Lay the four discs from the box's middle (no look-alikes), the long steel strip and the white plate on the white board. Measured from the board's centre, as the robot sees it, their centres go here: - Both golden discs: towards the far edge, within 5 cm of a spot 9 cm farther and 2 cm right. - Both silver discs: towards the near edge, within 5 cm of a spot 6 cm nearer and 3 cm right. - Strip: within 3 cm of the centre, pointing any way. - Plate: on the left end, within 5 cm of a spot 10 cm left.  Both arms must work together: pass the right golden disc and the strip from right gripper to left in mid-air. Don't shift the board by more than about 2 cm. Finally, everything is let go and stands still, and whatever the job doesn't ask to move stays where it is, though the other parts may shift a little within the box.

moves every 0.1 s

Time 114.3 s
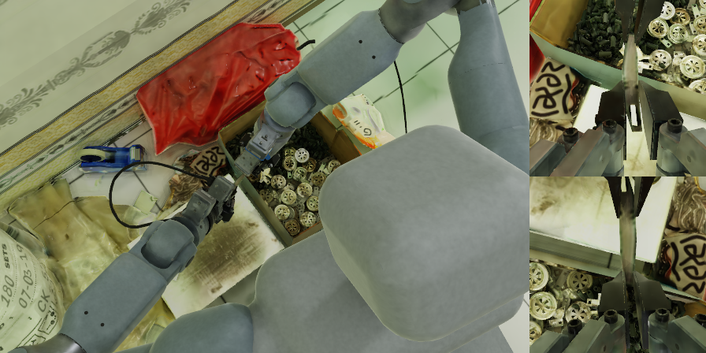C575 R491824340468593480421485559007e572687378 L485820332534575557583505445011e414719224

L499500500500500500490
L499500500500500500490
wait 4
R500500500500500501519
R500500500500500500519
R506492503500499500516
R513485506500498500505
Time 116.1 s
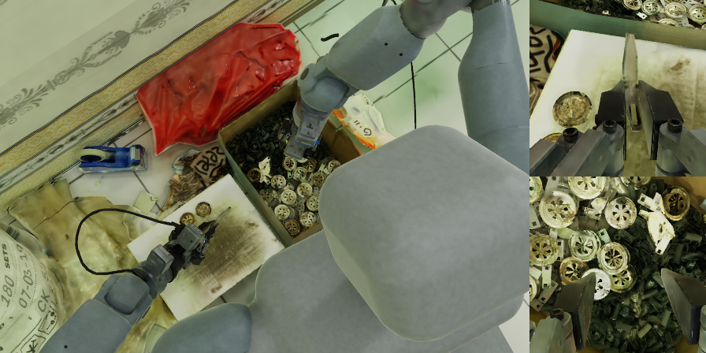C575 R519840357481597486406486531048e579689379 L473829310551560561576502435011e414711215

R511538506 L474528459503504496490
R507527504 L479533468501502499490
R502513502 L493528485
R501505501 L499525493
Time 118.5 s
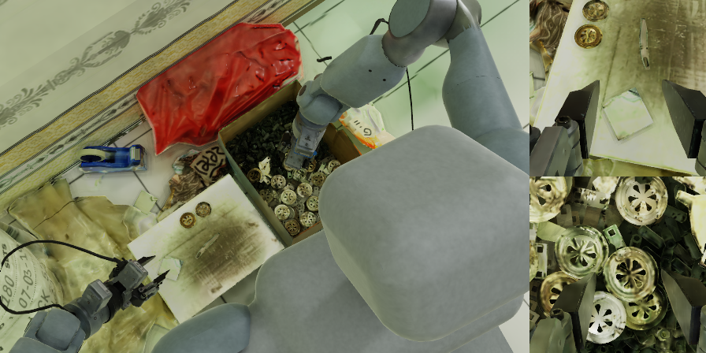C575 R519863357481597484406487531046e575709375 L444817287545573551574501433045e414684204

R499501500500500500478 L475483494495500505506
R499499500500500500484 L489492497498500502500
R499499500500500500489 L495496500
R499492500500500500489
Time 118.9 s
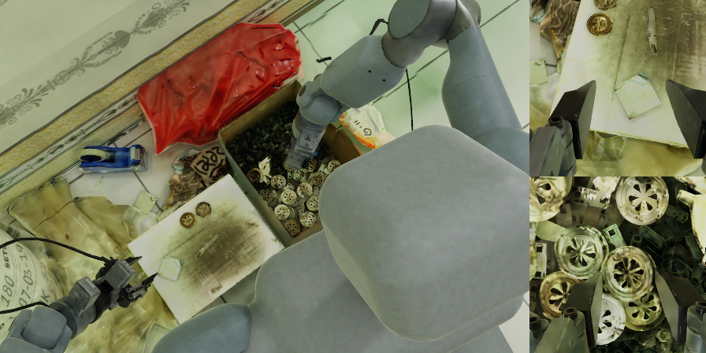C575 R519862357481597484406487531038e576708375 L440814286543576548574501432049e415679203

R499484500500500500489e511492503
R499475500e515485505
R498471499
R497474499
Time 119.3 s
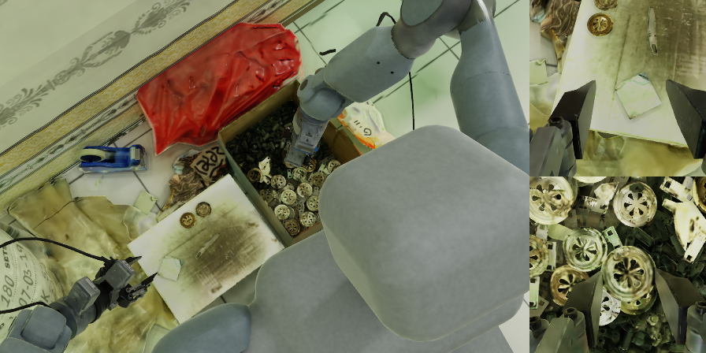C575 R519854357481597484406487530038e579703377 L440814286543576548574501432049e415679203

R498480500
R500489499
R500495499
hold
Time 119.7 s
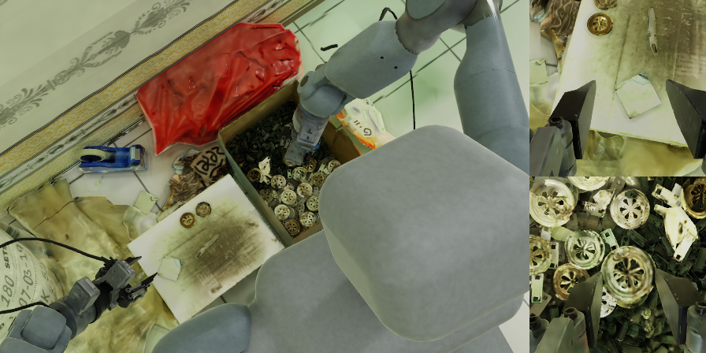C575 R519850357481597484406486530038e581700378 L440814286543576548574501432049e415679203

hold
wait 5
R498487499499502500490
R496475498498504500490
R487460488497507501490
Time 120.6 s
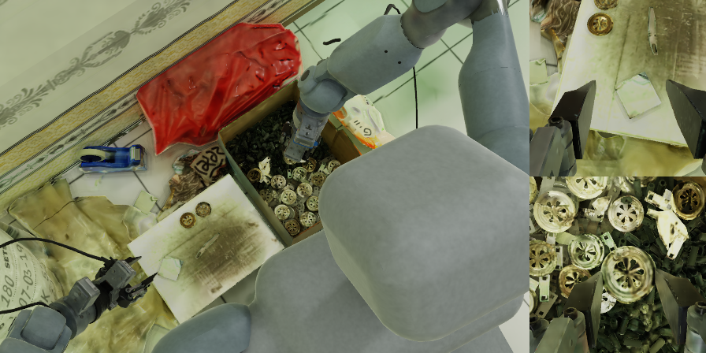C575 R518844356481597483407488536038e583696378 L440814286543576548574501433049e415679203

R483452476496510502490
R478463456496508502490e512493501
R477479444497506502490e502510499
R476492432496505502490
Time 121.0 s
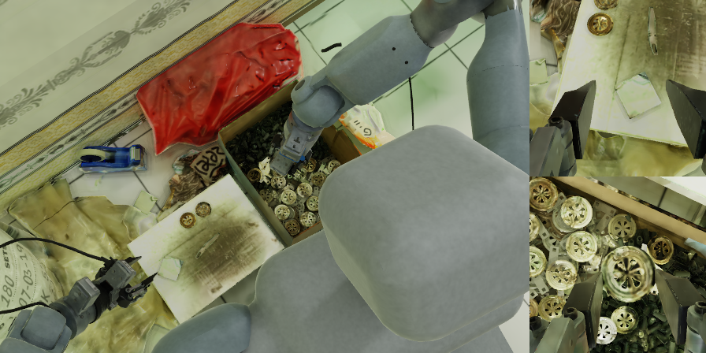C575 R510831341477596483413487547038e586695378 L440814286543576548574501433049e415679203

R476497431496505501490
R475499432496505501490
R474500433496505502490
R470502437496504501490
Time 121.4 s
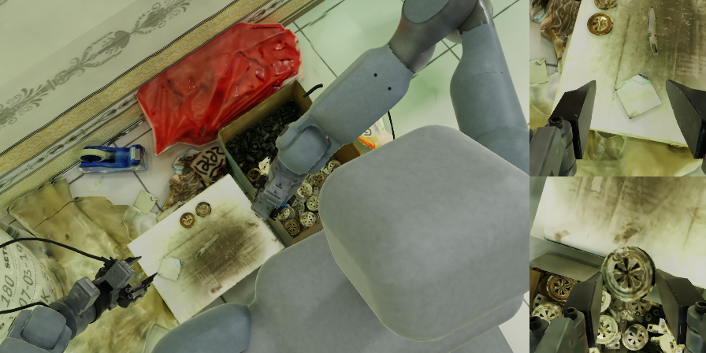C575 R500831316474595481417489555038e577706376 L440814286543576548574501433049e415679203

R466502439497504501490
R457503447498504502490
R454506450497504501490e454529478
R456512460498504501490e452521477
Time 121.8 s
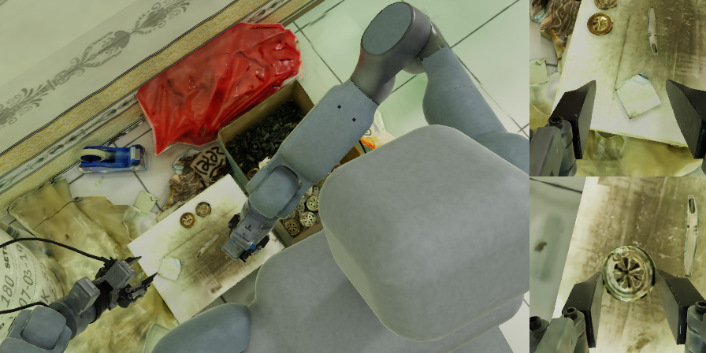C575 R484833294472594479421490560038e562719369 L440814286543576548574501433049e415679203

R461517468500503501490
R480525484
R493528495
R501524504
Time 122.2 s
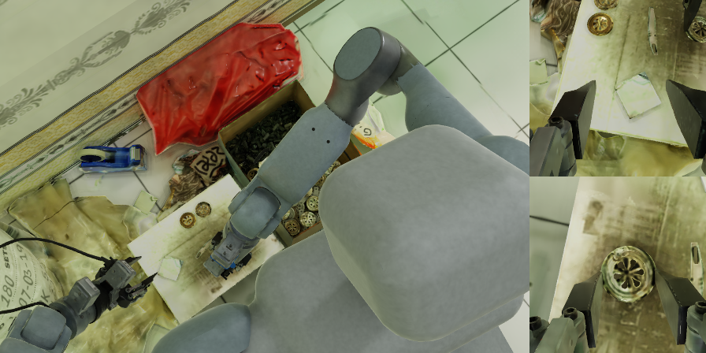C575 R477841288471594479422490562038e553725362 L440814286543576548574501433049e415679203

R501515501
R500507499500500500515
R500504499500500500515
R499502499500499500512
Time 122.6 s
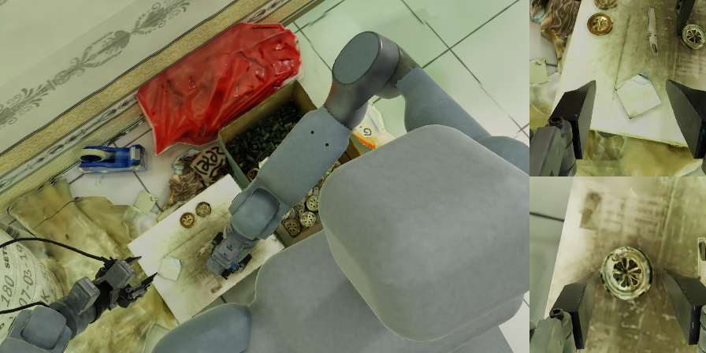C575 R477843288472594479422490562050e553726361 L440814286543576548574501433049e415679203

hold
hold
hold
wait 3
R502488503500501500500
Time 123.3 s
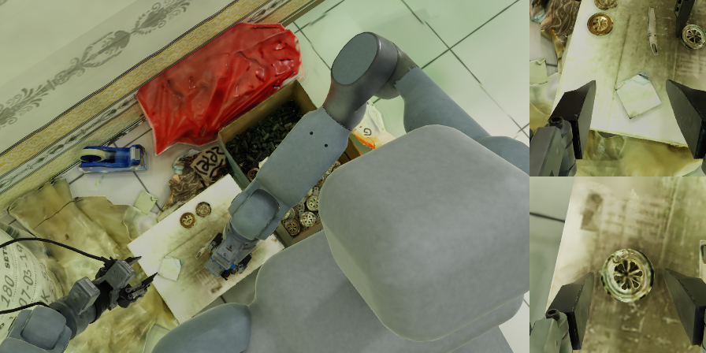C575 R477843288472594479422490562051e553725362 L440814286543576548574501433049e415679203

R503475506
R511467521500504499500
R520465534500506498500
R531478547501506498500
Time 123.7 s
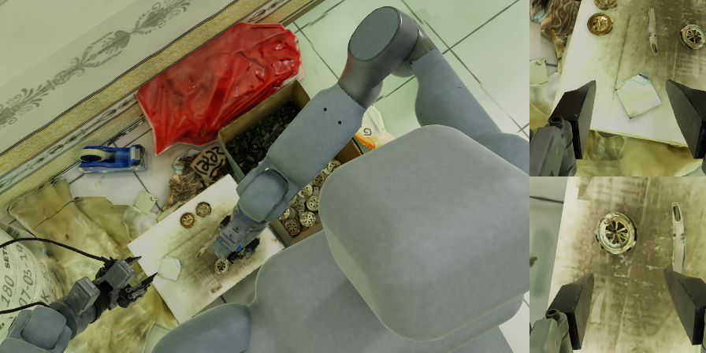C575 R483832298473594481426492566051e560716369 L440814286543576548574501433049e415679203

R537490550501504499500
R544499550500504498500
R544499550500504498500e535464516
R543499550500504497500e531462513
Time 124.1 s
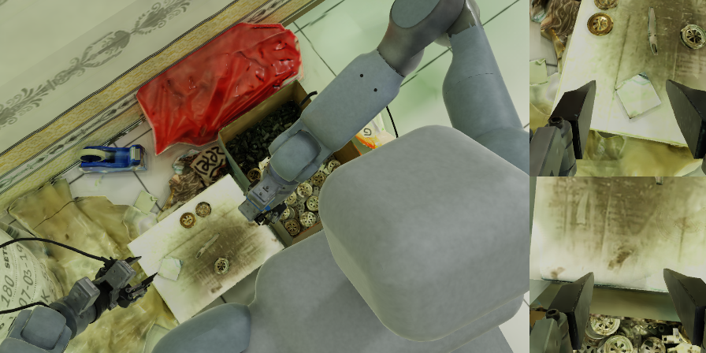C575 R497831316473595482429493570051e574706376 L440814286543576548574501433049e415679203

R543500553501504497500
R542500553501505498500
R543501551500505498500
R542511548500505497500
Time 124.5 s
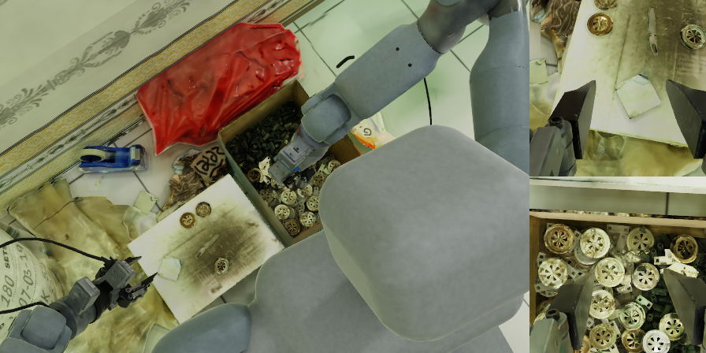C575 R515832338475595484433495574051e590695378 L440814286543576548574501433049e415679203

R540522548501506497500
R534538536501506497500
R528548525501506497500
R518543511500504497500
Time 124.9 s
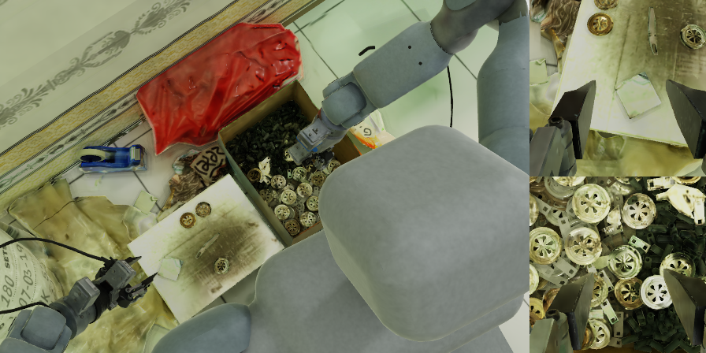C575 R527846351478596486439497579051e595699378 L440814286543576548574501433049e415679203

R511532506500503498500
R503516502e502514497
R501506501e504507498
hold
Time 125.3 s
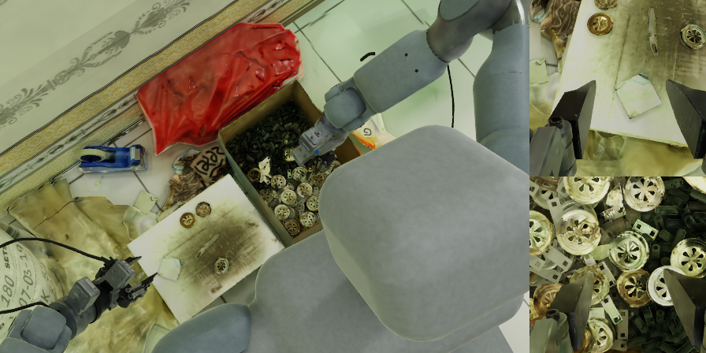C575 R529852352478597487440498580051e595704377 L440814286543576548574501433049e415679203

hold
hold
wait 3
R498509499500500501500
R496518497499500503500
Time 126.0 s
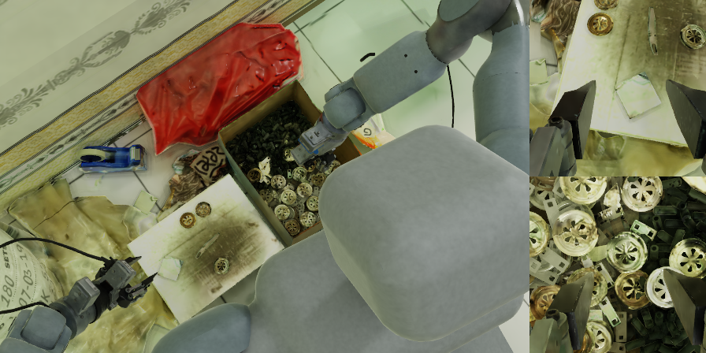C575 R528854352477596486440497580051e594706376 L440814286543576548574501433049e415679203

R494525496
R494527497
R493520498
R496513499
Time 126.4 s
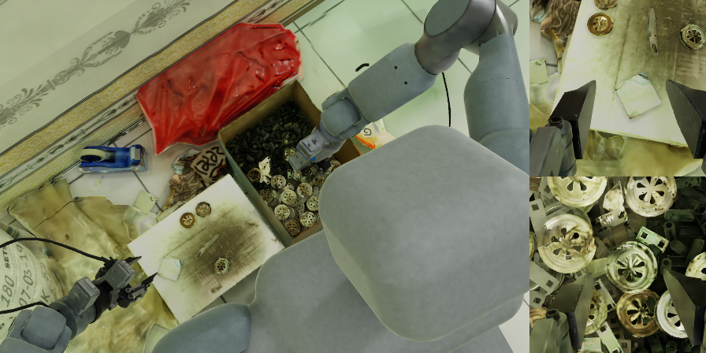C575 R527863350476596486440497580051e591713375 L440814286543576548574501433049e415679203

R496508500
R496507499e501508497
R496504499500500501475e502506498
R499501499500500501475
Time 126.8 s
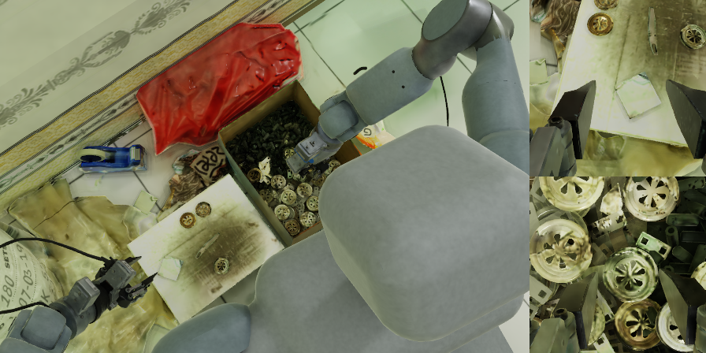C575 R526865350476596486440497580041e591715374 L440814286543576548574501433049e415679203

R500500501500500500481
R500500501500500500490
R500500501500500500490
R500500501501500500490
R499493501
R500485500
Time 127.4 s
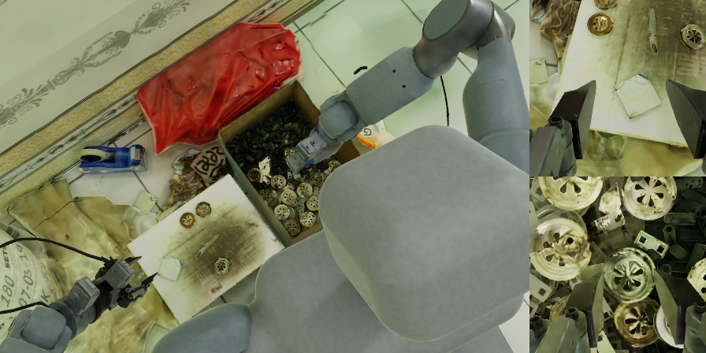C575 R526863351476596486440496580037e592714374 L440814286543576548574501433049e415679203

R499476500
R499471498
R499475497
R500481497
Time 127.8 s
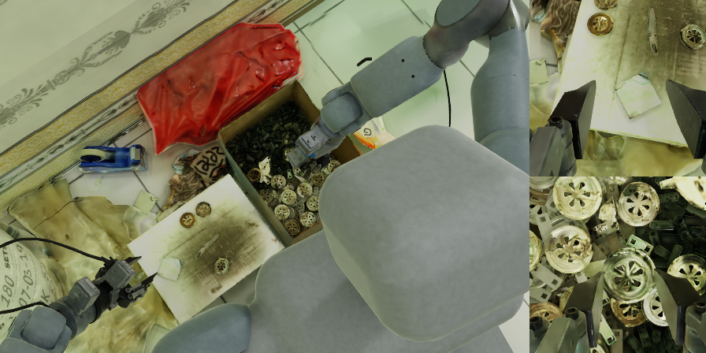C575 R525854351475596487440496580037e595708376 L440814286543576548574501433049e415679203

R501490497
R500496497e506500499
R501499497e505502499
R500499497
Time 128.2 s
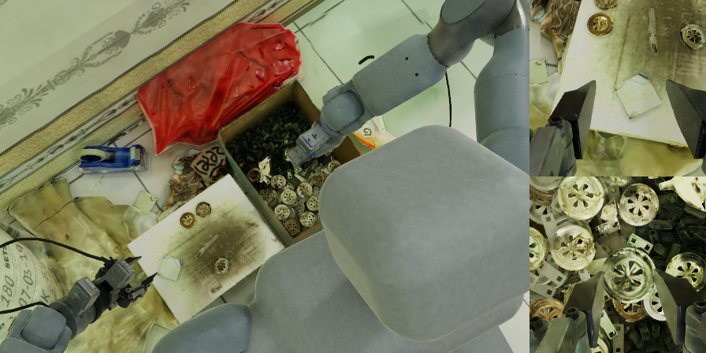C575 R526853351476596487440496580037e596707376 L440814286543576548574501433049e415679203

R499499497
R499499497
hold
hold
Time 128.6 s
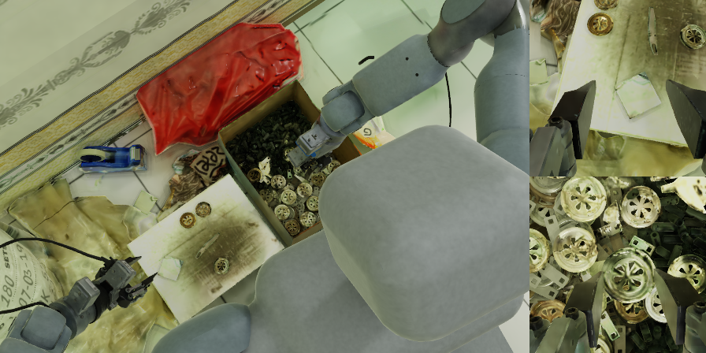C575 R525852350476596486440496580037e597706376 L440814286543576548574501433049e415679203

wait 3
R498487499499500500490
R496474498
R487457492498500501490
R481447484497500502490
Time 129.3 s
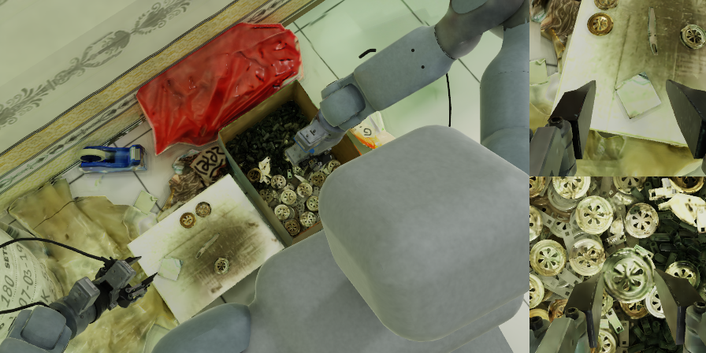C575 R523841348476596484441499580037e598701377 L440814286543576548574501433049e415679203

R472457467497500502490
R467471454497500501490
R464486441497499501490
R464495440497499502490
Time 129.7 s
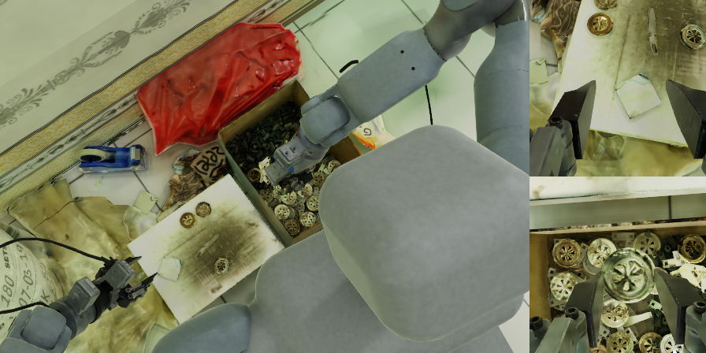C575 R511831330475595481441500581037e592701377 L440814286543576548574501433049e415679203

R466500439497499501490
R466501441497499501490
R461502442497499501490e451524491
R460504445e446522487
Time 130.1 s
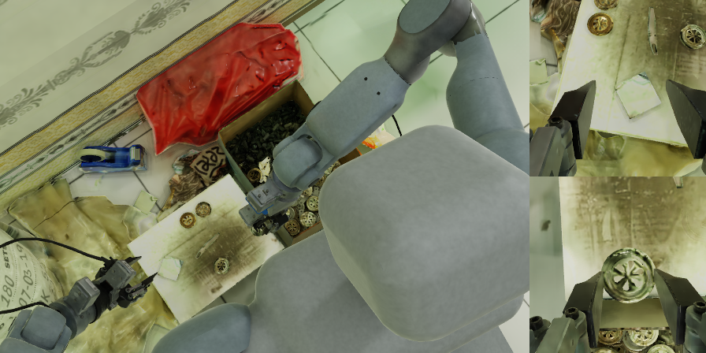C575 R497831306474594477440503580037e576713374 L440814286543576548574501433049e415679203

R461512458499500501490
R465520465
R480526483e470516485
R492528494e479507490
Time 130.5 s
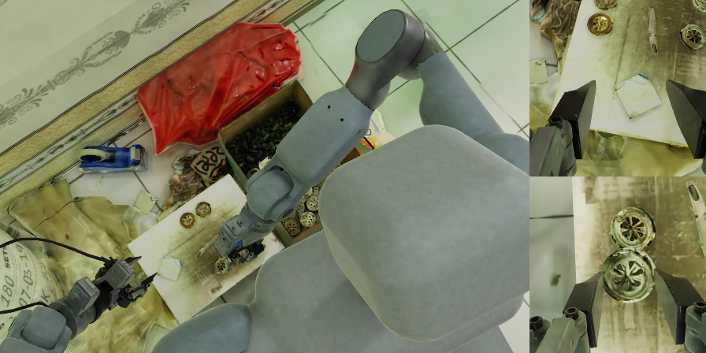C575 R485838293473593475440504580037e562721368 L440814286543576548574501433049e415679203

R501524506
R501516505
R500507502500500500516
R501504501500500500516
